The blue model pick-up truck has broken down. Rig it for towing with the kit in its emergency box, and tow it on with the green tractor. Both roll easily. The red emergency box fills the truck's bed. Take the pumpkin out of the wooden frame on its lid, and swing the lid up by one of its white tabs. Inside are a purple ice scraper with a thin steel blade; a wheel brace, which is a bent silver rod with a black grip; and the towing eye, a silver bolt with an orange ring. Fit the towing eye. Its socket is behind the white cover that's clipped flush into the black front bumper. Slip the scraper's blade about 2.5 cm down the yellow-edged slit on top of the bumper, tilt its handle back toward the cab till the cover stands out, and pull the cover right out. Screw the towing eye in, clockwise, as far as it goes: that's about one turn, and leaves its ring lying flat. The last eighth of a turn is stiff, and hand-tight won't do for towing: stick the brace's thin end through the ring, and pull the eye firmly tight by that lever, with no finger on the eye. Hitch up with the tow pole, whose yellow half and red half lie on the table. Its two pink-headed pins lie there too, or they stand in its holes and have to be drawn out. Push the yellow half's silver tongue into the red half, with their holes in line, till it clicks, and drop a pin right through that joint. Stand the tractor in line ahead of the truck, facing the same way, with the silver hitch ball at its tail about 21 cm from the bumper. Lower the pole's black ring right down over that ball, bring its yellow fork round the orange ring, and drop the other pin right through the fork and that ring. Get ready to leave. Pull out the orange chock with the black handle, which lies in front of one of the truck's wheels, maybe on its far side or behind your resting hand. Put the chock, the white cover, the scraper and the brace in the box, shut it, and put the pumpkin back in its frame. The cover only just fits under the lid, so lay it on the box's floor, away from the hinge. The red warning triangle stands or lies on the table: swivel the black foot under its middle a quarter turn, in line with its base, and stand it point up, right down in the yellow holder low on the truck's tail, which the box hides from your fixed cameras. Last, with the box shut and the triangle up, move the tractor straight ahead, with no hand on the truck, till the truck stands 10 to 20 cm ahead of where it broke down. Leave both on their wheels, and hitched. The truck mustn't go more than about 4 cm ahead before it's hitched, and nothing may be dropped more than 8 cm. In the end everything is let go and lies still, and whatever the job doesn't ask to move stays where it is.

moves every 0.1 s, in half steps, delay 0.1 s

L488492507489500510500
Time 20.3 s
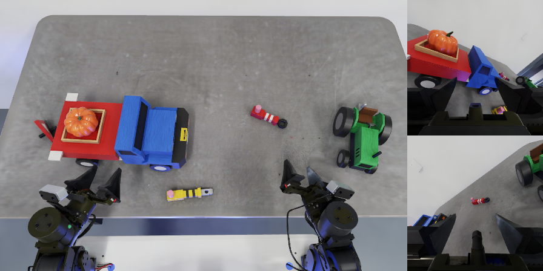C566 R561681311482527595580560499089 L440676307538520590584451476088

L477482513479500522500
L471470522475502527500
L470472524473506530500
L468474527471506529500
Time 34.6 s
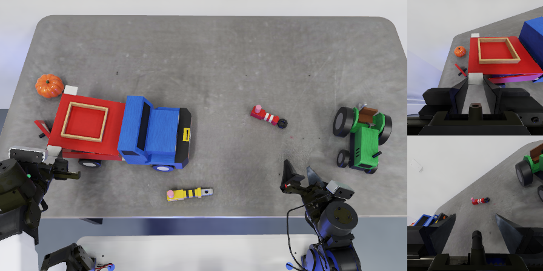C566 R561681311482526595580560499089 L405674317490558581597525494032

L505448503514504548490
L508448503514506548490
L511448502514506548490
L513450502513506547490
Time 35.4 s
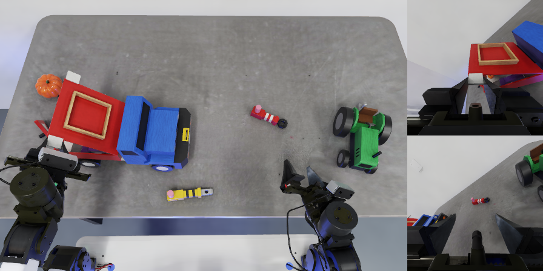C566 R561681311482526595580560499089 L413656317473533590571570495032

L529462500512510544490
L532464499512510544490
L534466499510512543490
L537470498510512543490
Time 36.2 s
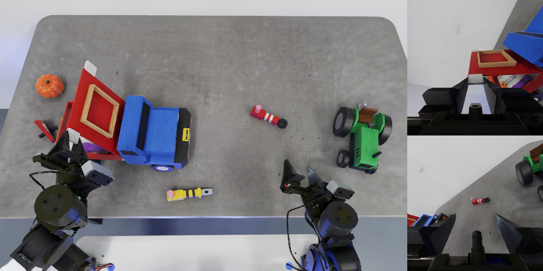C566 R561681311482526595580560499089 L429645316480509597531595498032

L542486499505512539490
L537490498504512534490
L530492498503512528490
L517496499501506520490
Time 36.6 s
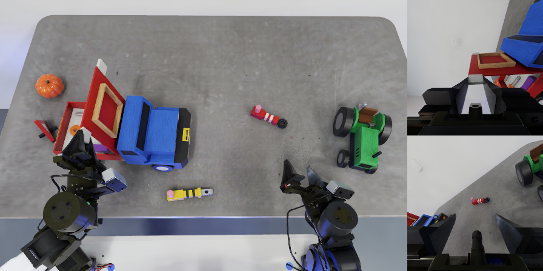C566 R561681311482526595580560499089 L436643316486502599511599499032

L516498498501506517490
L516498498501506517490
L517498499501506517490
L517500499501506517490
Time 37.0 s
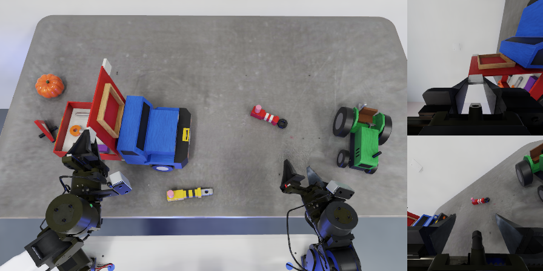C566 R561681311482526595580560499089 L439643316490501599503600499032

L517500499501506517490
L517500499501506517490
L513500499500504514490
L507500500501502510490
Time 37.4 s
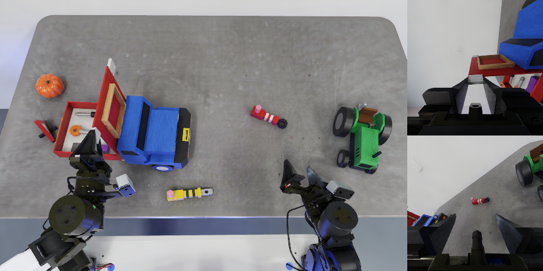C566 R561681311482526595580560499089 L442643315492500600496600500032

L503500499500502507490
L500500500501502506517
L500502500499502504517
L500502500501500503511
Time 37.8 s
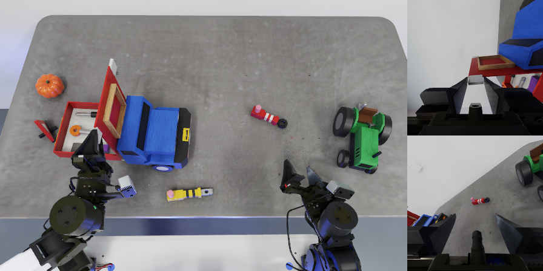C566 R561681311482526595580560499089 L443643315494499600493600500042

hold
hold
hold
hold
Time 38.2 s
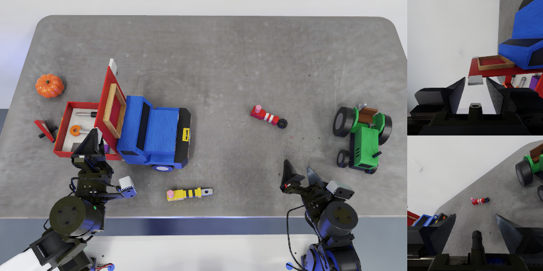C566 R561681311482526595580560499089 L443643315495499600492600500048

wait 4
L500500481
L500500460
L500502450
L497504450
L479506470499486490500
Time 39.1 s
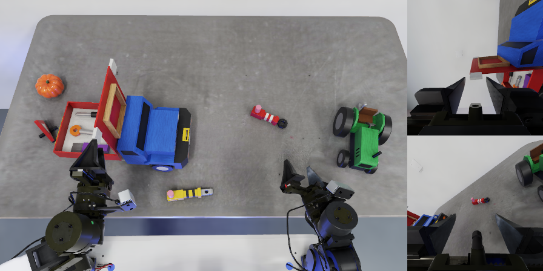C566 R561681311482526595580560499089 L444643308496499600493600501048

L459506490499476476500
L453506498501472465500
L456506498502472463500
L458508499502472463500
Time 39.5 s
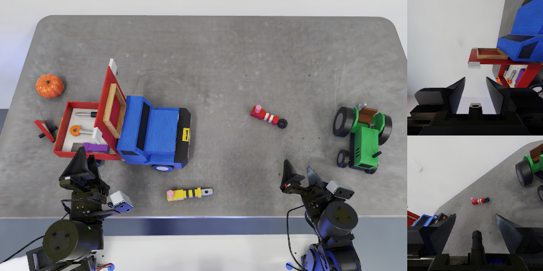C566 R561681311482526595580560499089 L438644305481501598507600501048

L457508500502472463500
L456508502501474465500
L457510503501474465500
L459514504501474465500
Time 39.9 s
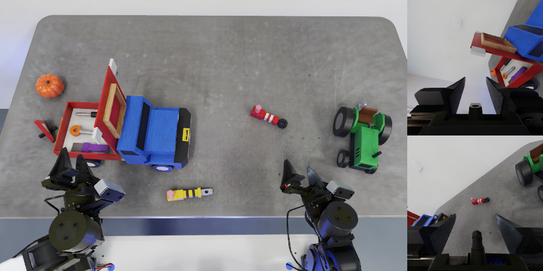C566 R561681311482526595580560499089 L429645306464505593528596505048

L458514501500474464500
L460514503501474462500
L461518505501474462500
L462518506501474462500
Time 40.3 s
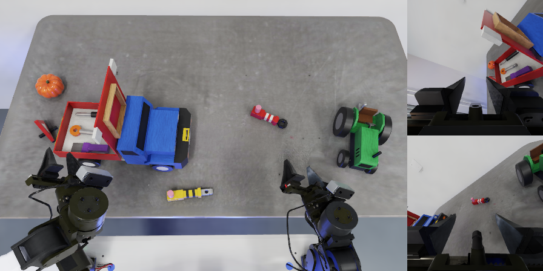C566 R561681311482526595580560499089 L421647307450515585546588512048

L464514507501474462500
L467514510500474464496
L472516510500474464500
L473516511500474464500
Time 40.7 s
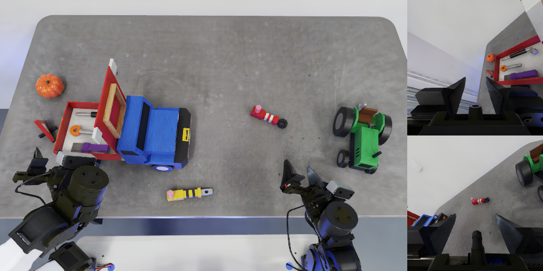C566 R561681311482526595580560499089 L413649309439527575561576522046

L473514511500474464500
L477514513500474464500
L481516514500474464500
L483516515500474464500
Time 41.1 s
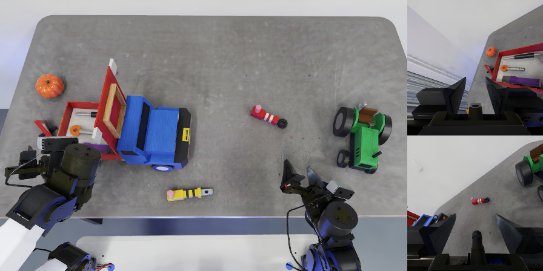C566 R561681311482526595580560499089 L408652311434542563571562533045

L485516516500472464500
L489516517499472466500
L493516517499472466500
L495516516499472466500
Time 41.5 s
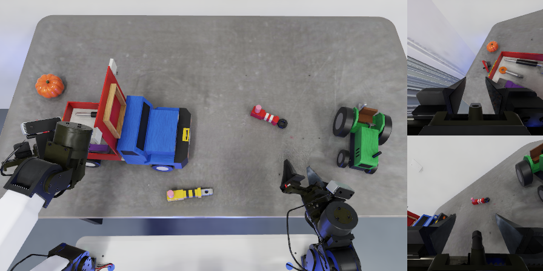C566 R561681311482526595580560499089 L404655315435556550576546547045

L496516517499472466500
L501516517497472465500
L505516518496472466500
L508516517496470466495
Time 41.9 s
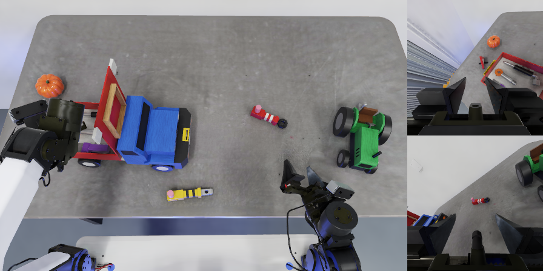C566 R561681311482526595580560499089 L404658320440571538574530560045

L508516517496470466495
L511516517498470467500
L516516515496470469500
L518516517495470468500
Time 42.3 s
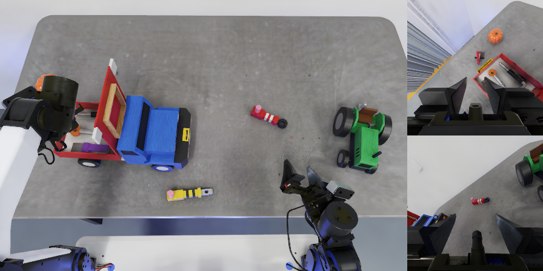C566 R561681311482526595580560499089 L405660325451583527566516573040

L518516517495468468500
L519516515494468470500
L522516514492468468500
L523516515492468468500
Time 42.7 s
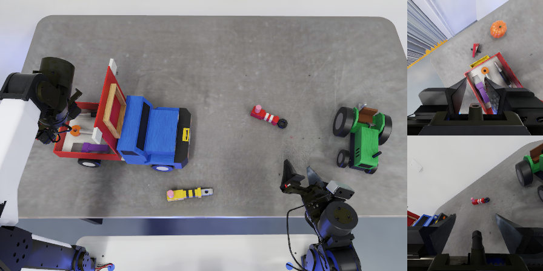C566 R561681311482526595580560499089 L408663329464592517553505585040

L526516515493468471500
L526516515493466471500
L526514512493466471500
L515510503492478483500
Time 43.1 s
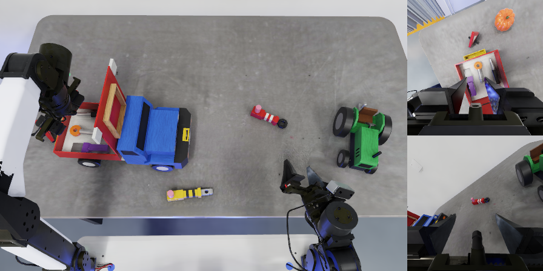C566 R561681311482526595580560499089 L413666334480598509535498594040

L516508501491480485500
L516508505491478485500
L516510505492478483500
L511508498494486491500
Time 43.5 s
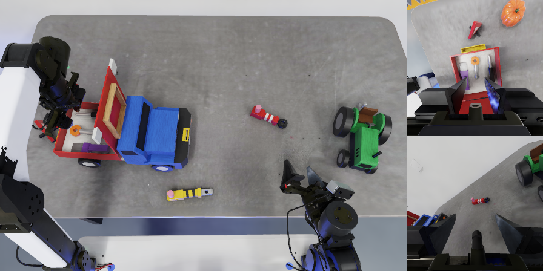C566 R561681311482526595580560499089 L416668337490599504521498598040

L509506497494488491500
L510506499494488491500
L511508502493486488500
L511506502493484488500
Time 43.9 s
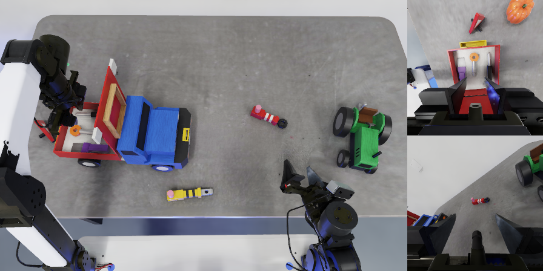C566 R561681311482526595580560499089 L418669338497600503513497599040

L510506499492486490500
L506504494493492496500
L501504491494498498500
L498502492
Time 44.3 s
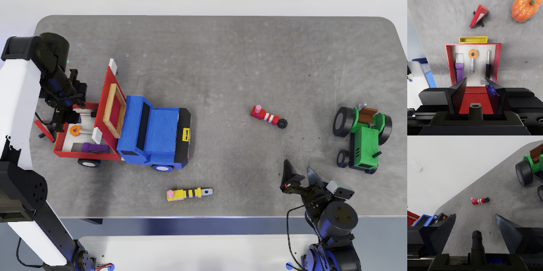C566 R561681311482526595580560499089 L419669339501600502506498600040

L498502492
L500502493
L501504491
L500502493
L501502496
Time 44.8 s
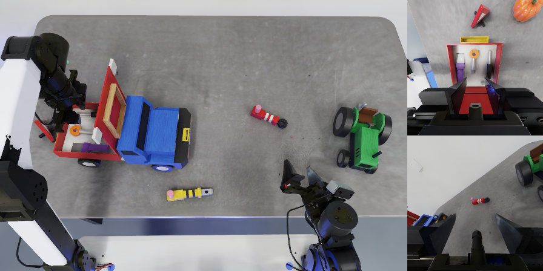C566 R561681311482526595580560499089 L419670339502600501505499600040

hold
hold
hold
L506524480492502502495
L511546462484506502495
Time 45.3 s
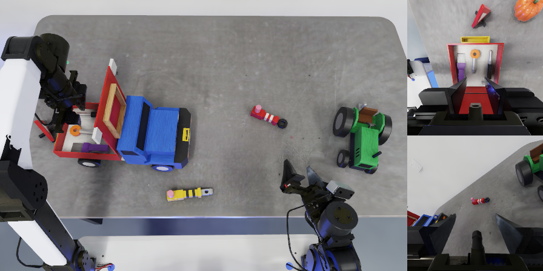C566 R561681311482526595580560499089 L420671337502600498506502600039

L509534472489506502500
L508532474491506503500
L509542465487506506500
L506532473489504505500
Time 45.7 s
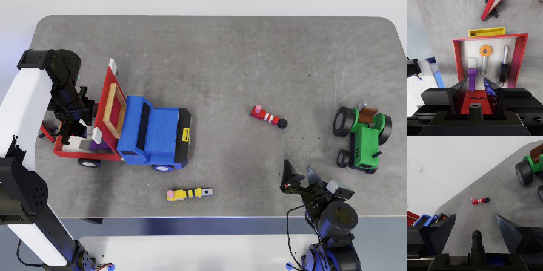C566 R561681311482526595580560499089 L422679330501599487509512599036

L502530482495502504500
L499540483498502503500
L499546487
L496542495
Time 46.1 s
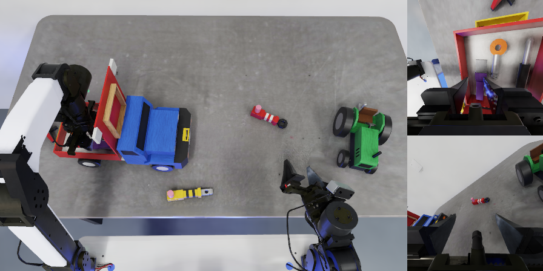C566 R561681311482526595580560499089 L423687325500598481511519598036

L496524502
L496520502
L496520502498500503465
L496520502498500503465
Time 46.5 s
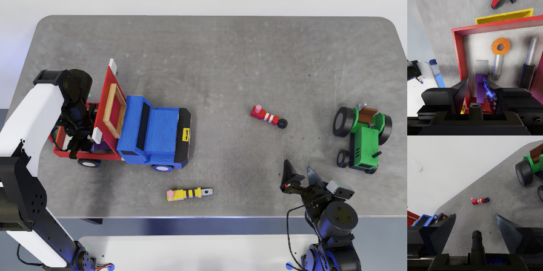C566 R561681311482526595580560499089 L423689325500599485512515598027

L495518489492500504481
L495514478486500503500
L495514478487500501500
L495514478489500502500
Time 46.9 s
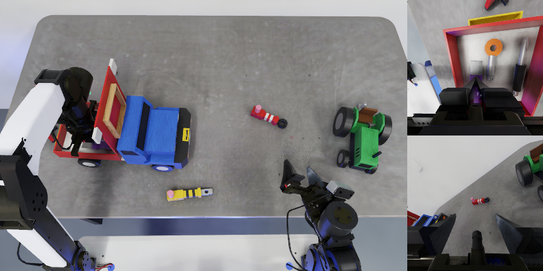C566 R561681311482526595580560499089 L423689328499599488512512599000

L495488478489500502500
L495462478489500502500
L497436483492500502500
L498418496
